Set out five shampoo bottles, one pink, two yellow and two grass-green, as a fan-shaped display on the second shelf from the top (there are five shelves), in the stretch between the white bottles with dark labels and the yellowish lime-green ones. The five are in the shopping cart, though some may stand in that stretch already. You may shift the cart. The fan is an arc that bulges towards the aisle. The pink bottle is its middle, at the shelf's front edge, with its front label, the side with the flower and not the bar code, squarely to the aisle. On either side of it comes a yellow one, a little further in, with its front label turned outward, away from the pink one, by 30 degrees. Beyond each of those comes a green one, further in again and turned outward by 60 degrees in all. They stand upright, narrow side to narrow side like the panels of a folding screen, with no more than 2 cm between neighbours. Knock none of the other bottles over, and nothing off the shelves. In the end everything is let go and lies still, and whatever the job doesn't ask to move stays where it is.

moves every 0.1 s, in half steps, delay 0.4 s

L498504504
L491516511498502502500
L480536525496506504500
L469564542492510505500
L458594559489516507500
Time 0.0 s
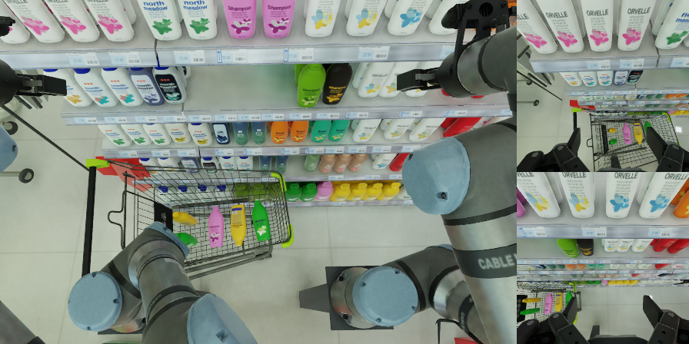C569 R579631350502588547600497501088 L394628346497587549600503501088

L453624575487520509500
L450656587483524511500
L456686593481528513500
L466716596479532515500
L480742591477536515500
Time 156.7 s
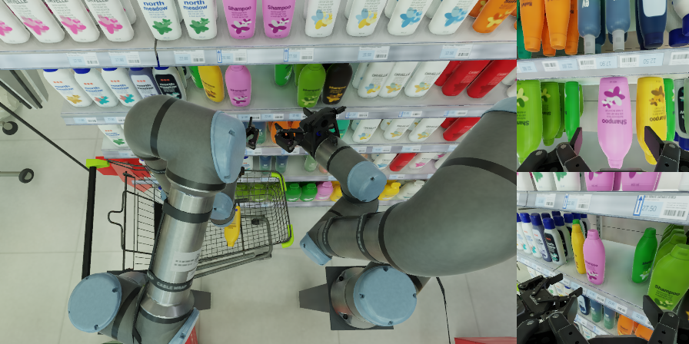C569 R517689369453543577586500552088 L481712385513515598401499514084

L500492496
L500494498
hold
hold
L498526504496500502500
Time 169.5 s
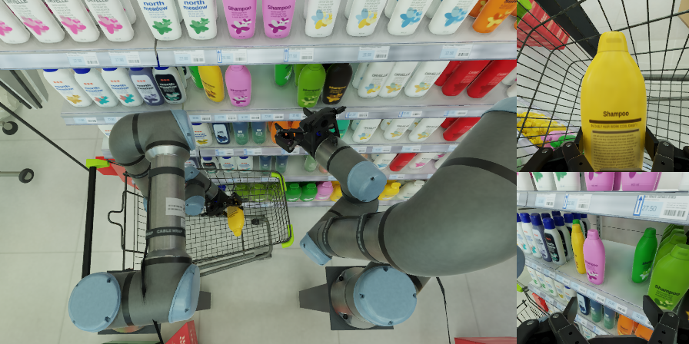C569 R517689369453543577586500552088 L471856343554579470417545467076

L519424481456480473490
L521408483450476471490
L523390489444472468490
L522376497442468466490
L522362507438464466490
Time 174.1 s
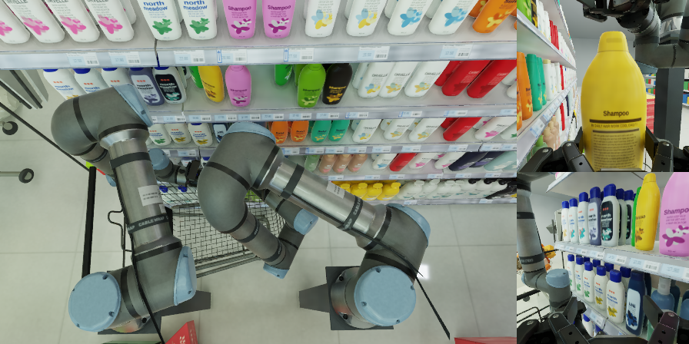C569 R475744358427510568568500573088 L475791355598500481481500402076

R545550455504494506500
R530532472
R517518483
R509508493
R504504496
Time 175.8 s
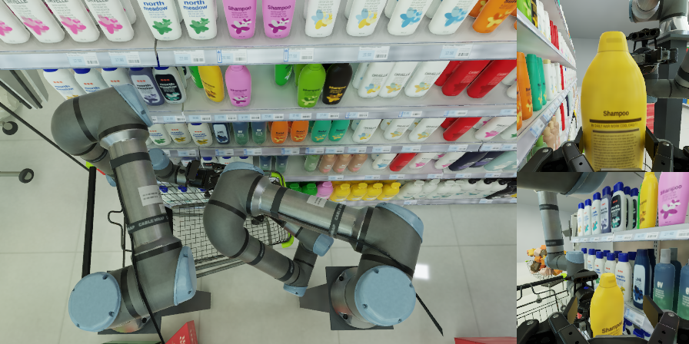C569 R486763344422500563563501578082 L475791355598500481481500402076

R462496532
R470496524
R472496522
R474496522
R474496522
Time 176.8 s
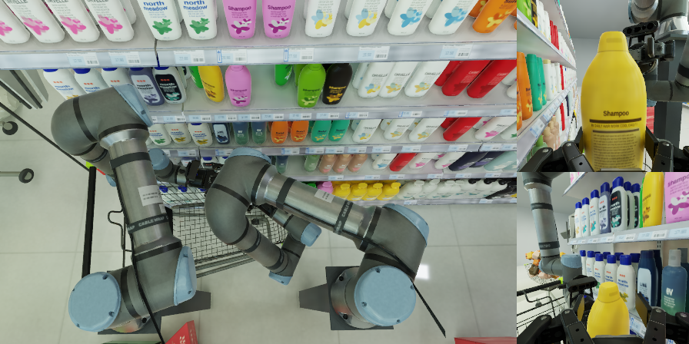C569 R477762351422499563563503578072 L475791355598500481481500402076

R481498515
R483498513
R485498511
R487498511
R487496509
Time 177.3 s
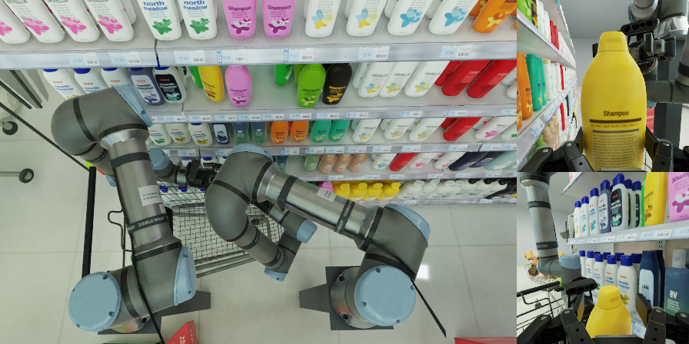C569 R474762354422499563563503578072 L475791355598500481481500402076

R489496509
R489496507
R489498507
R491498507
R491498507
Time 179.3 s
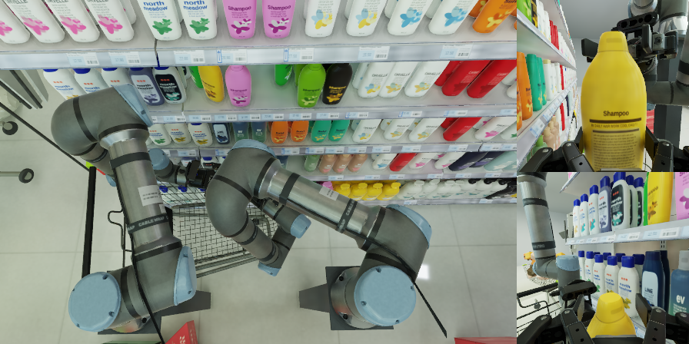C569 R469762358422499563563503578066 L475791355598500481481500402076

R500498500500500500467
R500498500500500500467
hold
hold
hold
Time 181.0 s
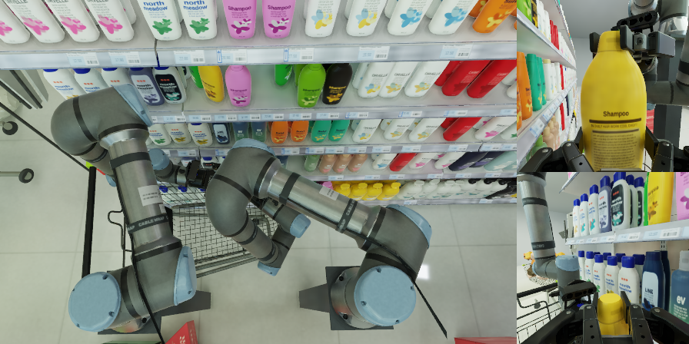C569 R469762358422499563563503578033 L476791355598500481481500402076

R500506500
R500504500
hold
hold
hold
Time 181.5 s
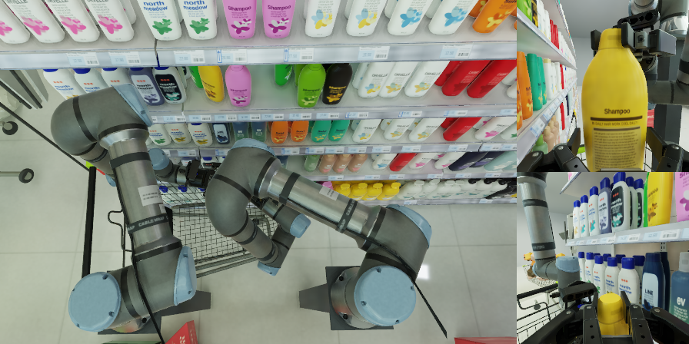C569 R469762358422499563563503578033 L475791355598500481481500402087

L488500501
L476500504
L466500506
L457500509
L453498509
L451498509
L449498509
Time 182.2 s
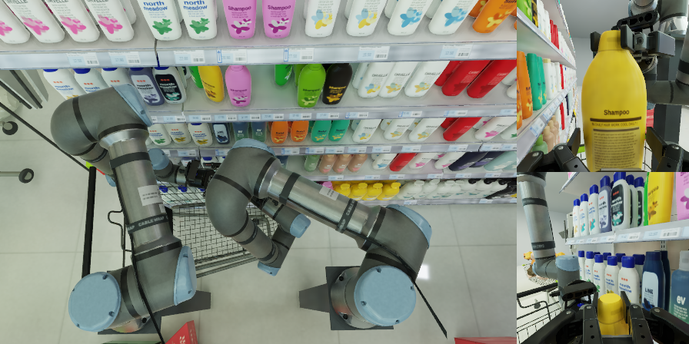C569 R469762358422499563563503578033 L475791355598500481481500402087

L449500509
R502490504 L457500509
R503478510500502500490 L465500508
R503468516498504500490 L474500506
R503460520498506502490 L478500505
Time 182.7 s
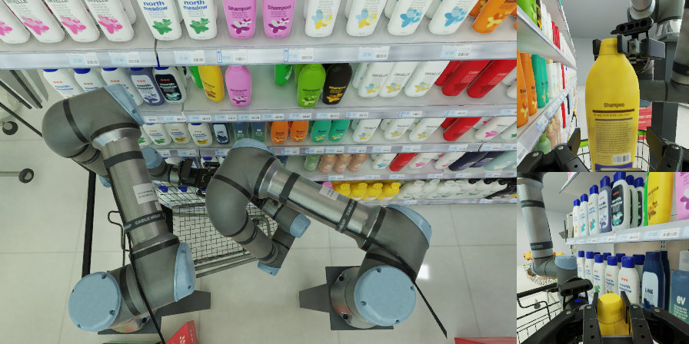C569 R469762358422499563563503578033 L468791356598500481481500402087

R505458522498506500490 L480500505
R505456522496506500490 L480500503
R506456524496506500490 L480500503
R507456522496506500490 L482500503
R507456522498508500490 L486500503
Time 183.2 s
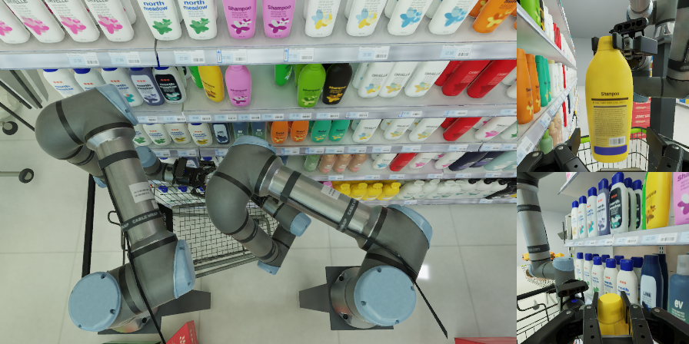C569 R470759359423500563563503577033 L463791357598500481481500402087

R509456521498508500490 L490500503
R511456521498508500490 L494500502
R511456521498508500490 L496500502
R513454521496506500490
R513454521496506500490
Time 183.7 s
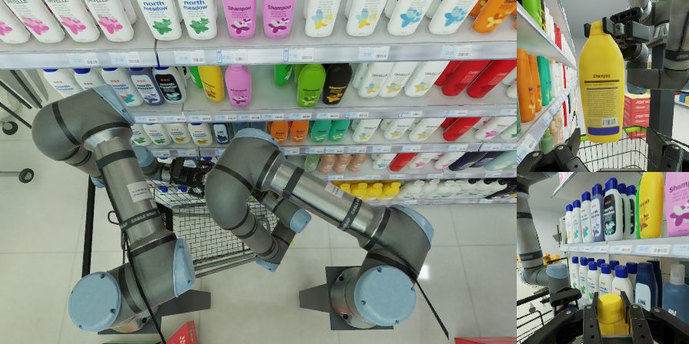C569 R471752363425501566566504575033 L461791358598500481481500402087

R513454521496506502490
R513456519496506502490
R513456519498506500490
R515456517498508500490
R517456517498508500490
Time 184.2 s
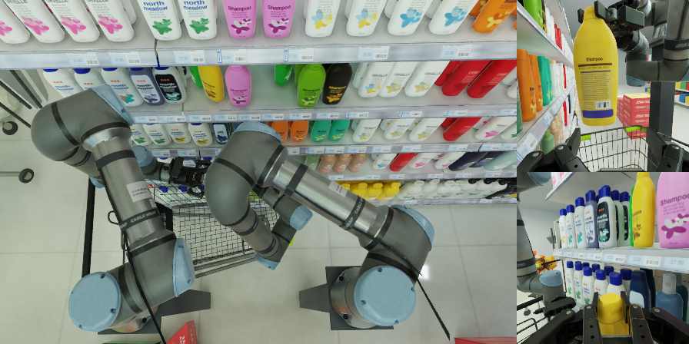C569 R472746365427502569569505573033 L460791358598500481481500402087

R517456517498508500490
R519456517496508500490
R519456517496506500490
R519456515496506500490
R519456515498506500490
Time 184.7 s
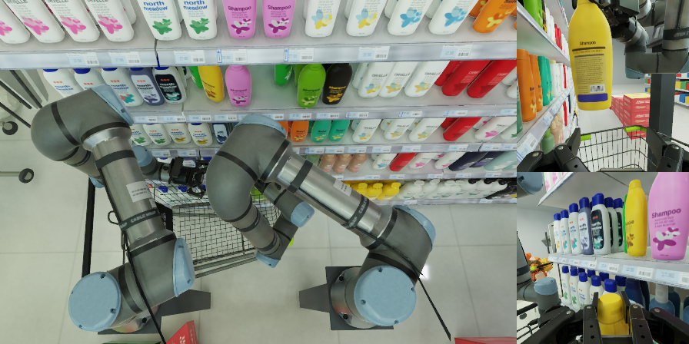C569 R474739368430502571571507570033 L460791358598500481481500402087

R519456513498506500490
R521456513498506500490
R523456514498508500490
R523458514498508502490
R523458512496508502490
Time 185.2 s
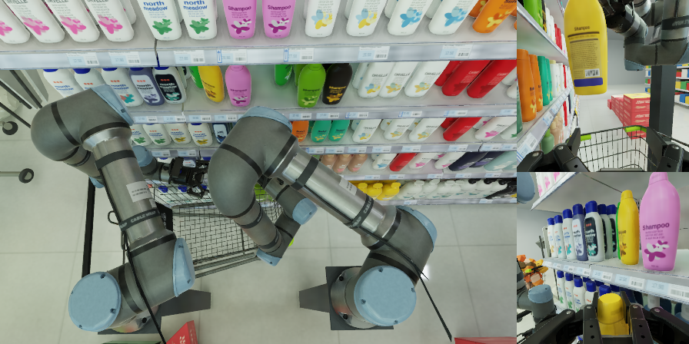C569 R477733370432504573573508568033 L460791358598500481481500402087

R523458512496508502490
R525456512496506500490
R523458512498506500490
R523458512498506500490
R523458514498506500490
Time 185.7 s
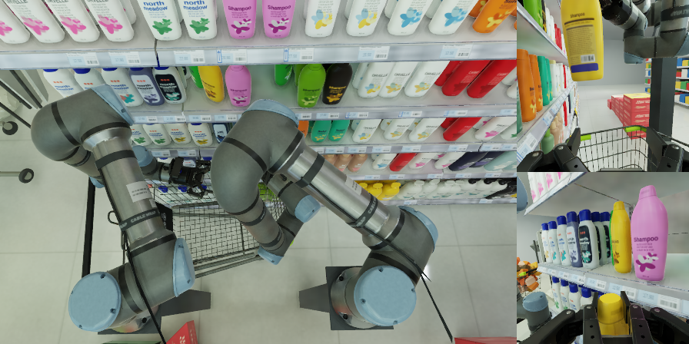C569 R481726372435504575576509565033 L460791358598500481481500402087

R519466511500506500490
R517464513500506500490
R515464515502506498490
R513460519502508498490
R513458521502508498490
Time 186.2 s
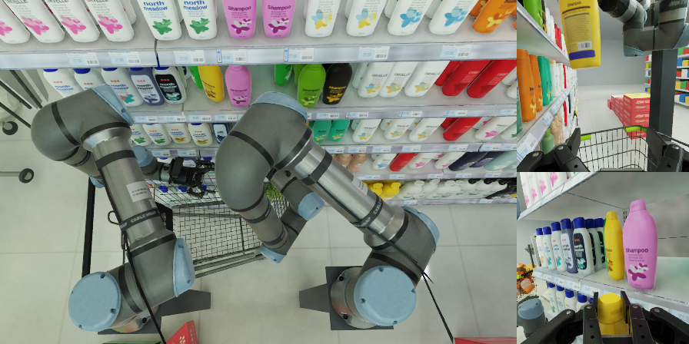C569 R484720373437505577577510562033 L460791358598500481481500402087

R513456521504508498490
R513456523504508498490
R513456523504508498490
R513456523504506498490
R513456521504506498490
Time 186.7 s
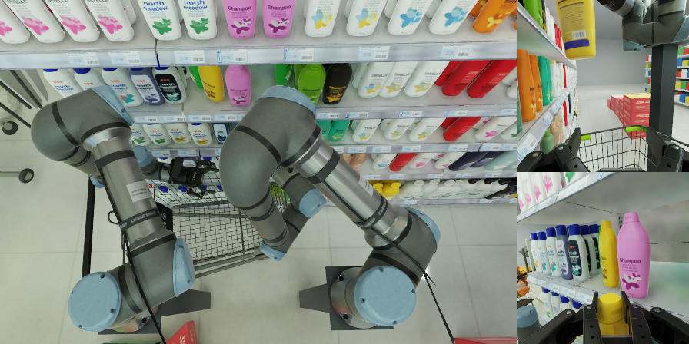C569 R486715376440505580580509560033 L460791358598500481481500402087

R515456519504506498490
R515456519502508498490
R517456519502508498490
R517456519502508498490
R519456519504508498490
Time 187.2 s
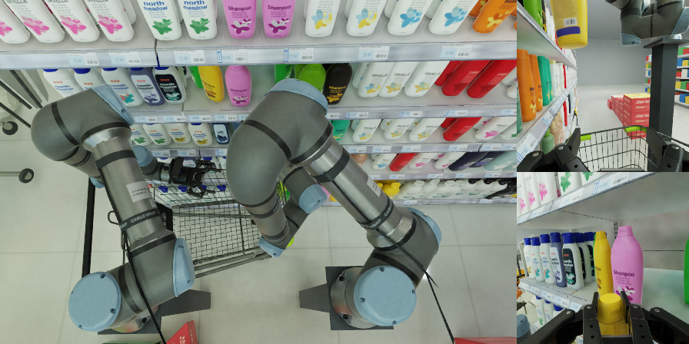C569 R488708379442504582582507557033 L460791358598500481481500402087

R519456517504508498490
R519456517504508498490
R519456517504506498490
R519456515502506498490
R521456515502506498490
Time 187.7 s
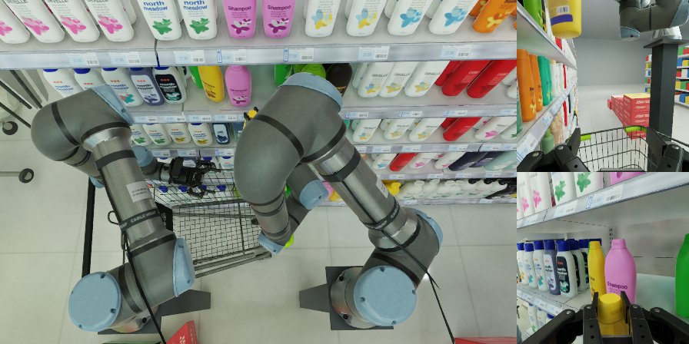C569 R490702381446503584584506554033 L460791358598500481481500402087

R521458513502508498490
R521458513504508498490
R521460513504508498490
R519464511504506498490
R517466511502506498490
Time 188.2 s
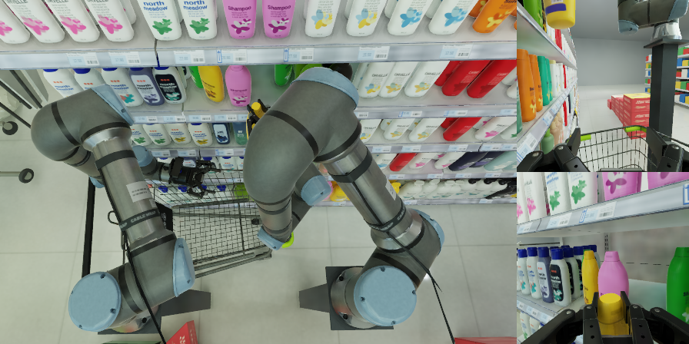C569 R493695384448502586586504551033 L460791358598500481481500402087

R515470509
R513474509502504498490
R513476509
R514478507502504498490
R512480507
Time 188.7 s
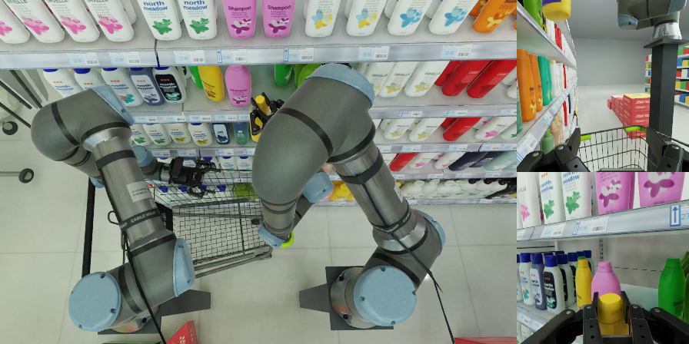C569 R496689385452501587587502548033 L460791358598500481481500402087

R510482505
R510484505
R510484505500504498490
R508486505
R508488505
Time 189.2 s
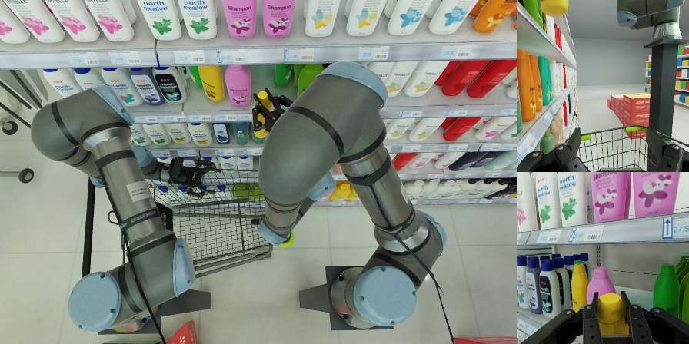C569 R498686386453501588588501547033 L460791358598500481481500402087

R506488502
R506490502
R506490502
R506492502502502500490
R506492502
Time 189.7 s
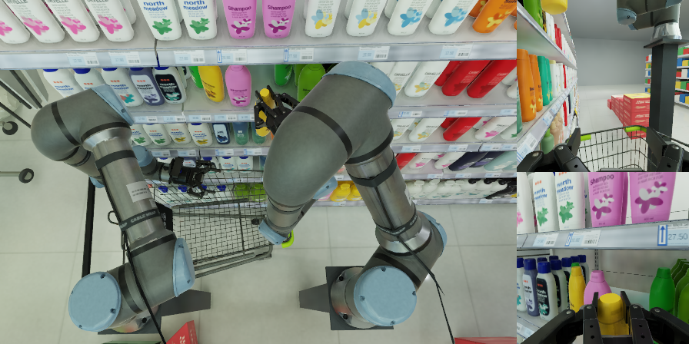C569 R499684387454501589589501546033 L460791358598500481481500402087

R504492502
R506490502
R506490502
R506490502
R504492502500502500490
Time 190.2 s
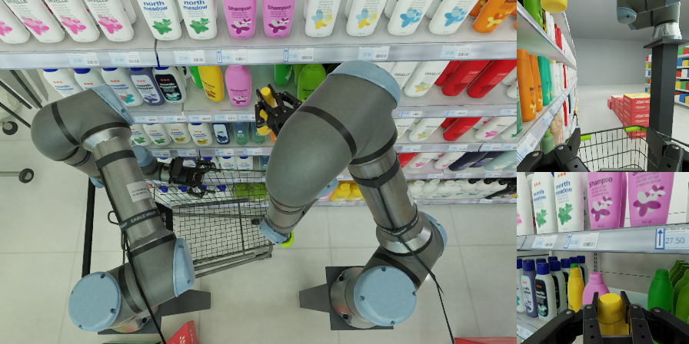C569 R500683387455501589589501545033 L460791358598500481481500402087

R504492502
R504492502
R502494502
R502496502
hold
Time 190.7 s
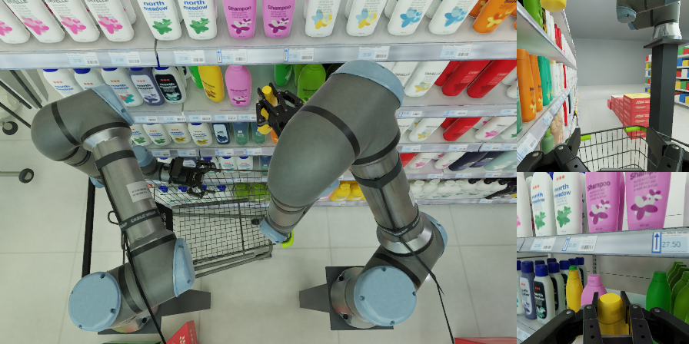C569 R501682387455500589589501545033 L460791358598500481481500402087

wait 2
R501498514500510498490
R500500526500520500490
R502498536500528500490
R500498538500528500490
R501500540500532500490
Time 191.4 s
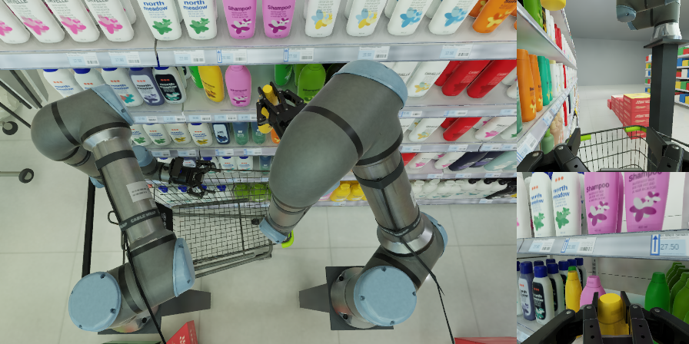C569 R501681388456500590590500544033 L460791358598500481481500402087

R501500542500532500490
R501502546500534500490
R501502542500532500490
R501502544500528500490
R501502544500526500490
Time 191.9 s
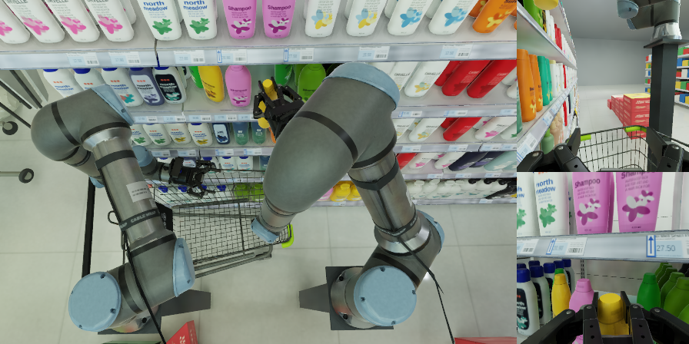C569 R502680393468500595595500532033 L460791358598500481481500402087

R501502546500524500490
R501502548500522500490
R499502548500520500490
R501502548500520500490
R501502548500520500490
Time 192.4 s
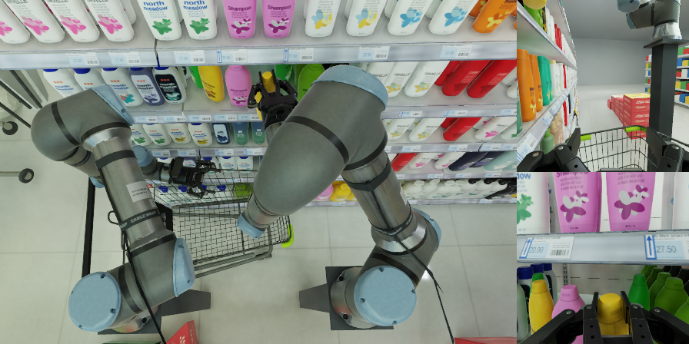C569 R502680399484500599599500516033 L460791358598500481481500402087

R501502548500516500490
R499504548500510500490
R499504548500506500490
R499504550
R497502550
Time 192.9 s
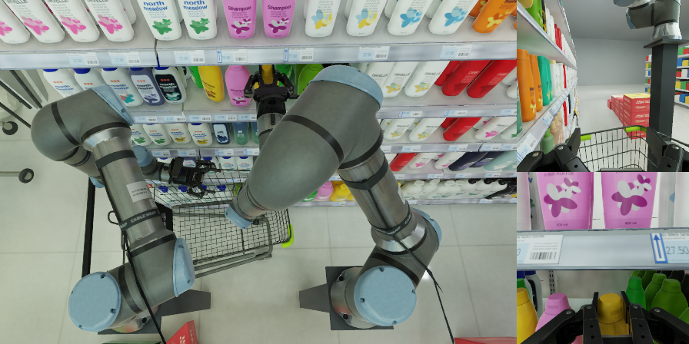C569 R503680407494500600600500506033 L460791358598500481481500402087

R497502550
R497502542
R498508534
R498512526
R499518518
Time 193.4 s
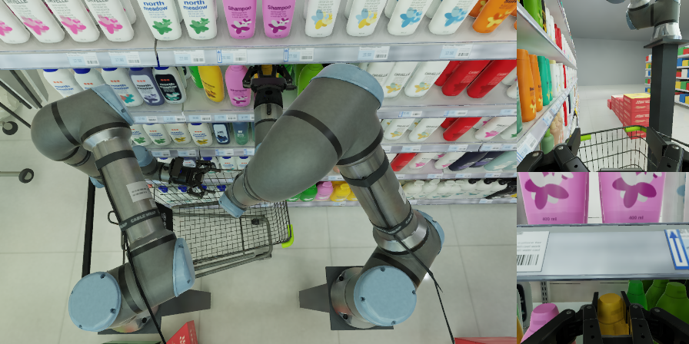C569 R503680414498500600600501502033 L460791358598500481481500402087

R497524510
R498520506
R498516504
R498510502500500500514
R498506502500500500514
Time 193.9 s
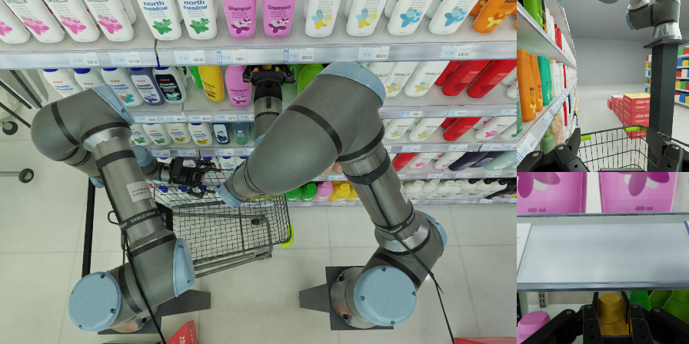C569 R503681419498500600600500502033 L460791358598500481481500402087

R498504500500500500514
R498504500500500500514
R498502500500500500513
hold
hold
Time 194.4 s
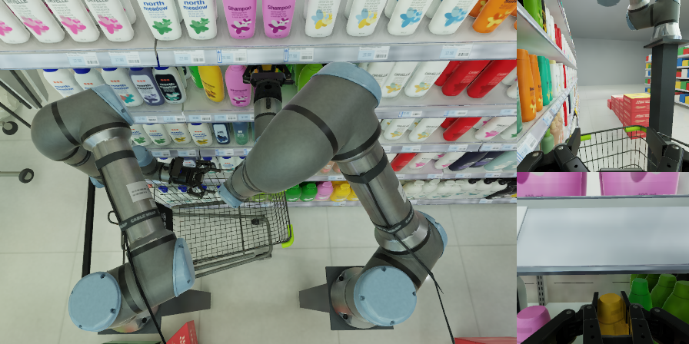C569 R503683419498500600600500502033 L460791358598500481481500402087

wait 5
R503500488
R504500476500498500500
R504500464
R505498456500496500500
R503498452
R503498450500494500500
